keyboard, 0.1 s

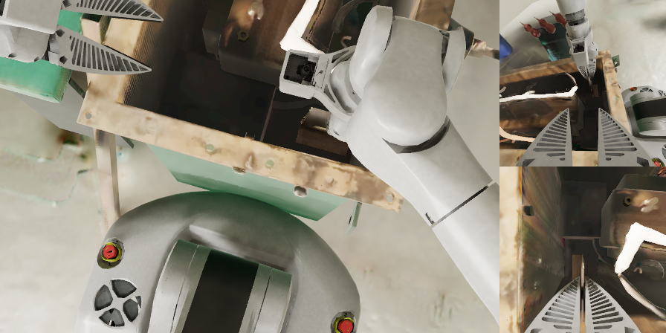R 119 869 206, -4 100 6, 26 -5 96, 5. L -121 683 249, 69 72 2, -24 26 -93, 47. Camera 1119, 0 99 16, 100 0 0

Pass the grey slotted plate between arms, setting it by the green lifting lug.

R> a1 f8 s1 k1 x5 L> f1
